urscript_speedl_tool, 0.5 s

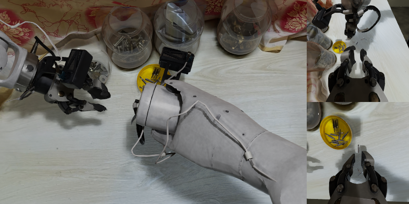R 43 1004 287, 7 95 30, 97 1 -25, 18. L -105 903 270, 87 44 -23, -26 0 -97, 14. Camera 1036, 0 96 29, 100 0 0

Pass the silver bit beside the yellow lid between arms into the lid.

speedl(in_tool([-0.006, 0.000, 0.037, 0.00, 0.00, -0.02]), a=5) # right
rq_move(218) # right
speedl(in_tool([-0.001, 0.000, 0.000, 0.00, 0.00, 0.00]), a=5) # left
rq_move(224) # left
